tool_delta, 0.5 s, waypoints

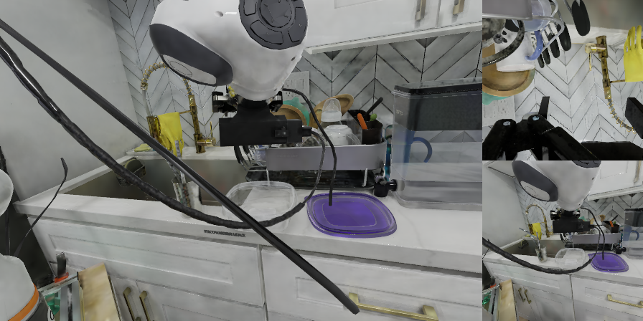R -3 76 571, -12 38 92, -99 -11 -8, 78. Camera 557, -4 33 94, 99 11 0

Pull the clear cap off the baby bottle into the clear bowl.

R449305573559519526506
